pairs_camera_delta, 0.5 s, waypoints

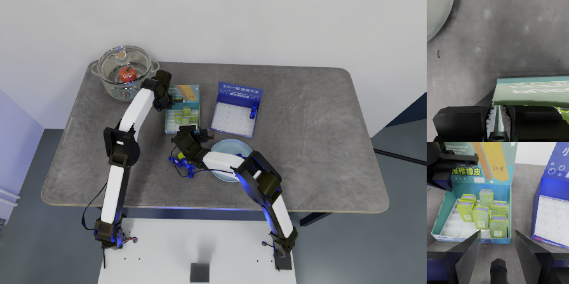R -86 -54 1047, -6 -55 83, 100 -7 3, 45. L -214 -159 1126, -2 14 99, 100 -1 2, 2. Camera 981, 2 -47 -88

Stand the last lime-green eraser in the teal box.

R: position x=-2 y=+36 z=-34 rotation rx=-5.4 ry=+21.5 rz=-44.9 grip=-5 | L: grip=-2
